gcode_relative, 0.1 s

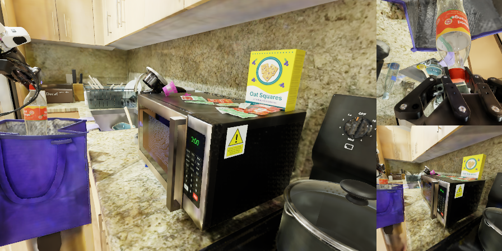R 475 461 287, 46 40 -79, -65 76 1, 30. Camera 322 -461 391, 72 63 -28, 67 -74 7

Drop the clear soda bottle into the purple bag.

G91 G1 X-1.5 Y-0.2 Z-14.4 A0.0 B0.0 C0.0 S0.0
